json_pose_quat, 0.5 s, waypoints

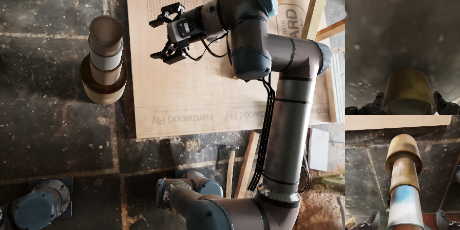R 480 -28 494, 0 64 -77, -100 0 0, 87. L 575 532 7, 29 -50 -82, 87 50 1, 79. Camera 185 97 1118, 14 -27 -95, -3 -96 27
{"right": {"position": [0.480, -0.028, 0.494], "rotation": [0.240, -0.665, 0.665, 0.239], "gripper": 0.087}, "left": {"position": [0.575, 0.532, 0.007], "rotation": [0.263, 0.477, 0.825, -0.148], "gripper": 0.079}}

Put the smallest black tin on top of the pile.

{"right": {"gripper": 0.088}, "left": {"position": [0.574, 0.531, 0.012], "rotation": [0.262, 0.476, 0.826, -0.150], "gripper": 0.031}}
